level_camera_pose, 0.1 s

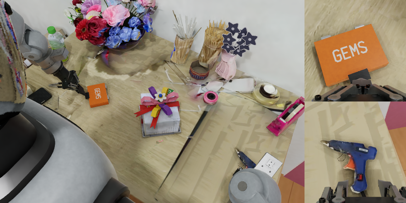R 305 745 236, 35 87 35, 72 -1 -70, 46. L -297 814 634, 42 90 -4, -7 -1 -100, 0. Camera 848, 0 81 59, 100 0 0
R576686309535587535572499430046 L426704409542590496493499400000

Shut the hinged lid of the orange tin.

R576686309535587535572499430047 L426704409543590496493500400000
